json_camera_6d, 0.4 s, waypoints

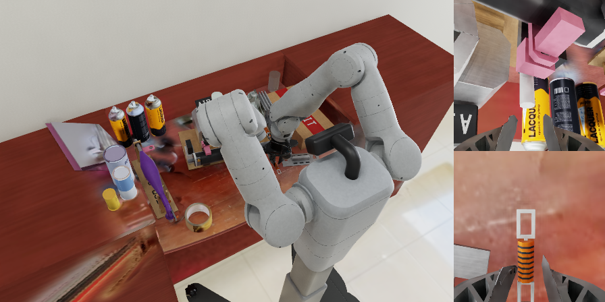R 196 48 1468, 0 65 76, -96 22 -18, 24. L -67 -63 1340, -52 3 86, -70 56 -44, 24. Camera 1178, 0 -65 -76
{"right": {"position": [0.196, 0.048, 1.468], "rotation": [0.287, 0.731, -0.619, -0.958, 0.221, -0.184], "gripper": 0.024}, "left": {"position": [-0.067, -0.063, 1.340], "rotation": [0.488, 0.831, 0.268, -0.704, 0.556, -0.441], "gripper": 0.024}}

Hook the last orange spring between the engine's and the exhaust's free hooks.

{"right": {"position": [0.198, 0.058, 1.480], "rotation": [0.277, 0.732, -0.623, -0.961, 0.215, -0.175], "gripper": 0.021}, "left": {"position": [-0.067, -0.064, 1.341], "rotation": [0.493, 0.827, 0.270, -0.698, 0.562, -0.445], "gripper": 0.024}}
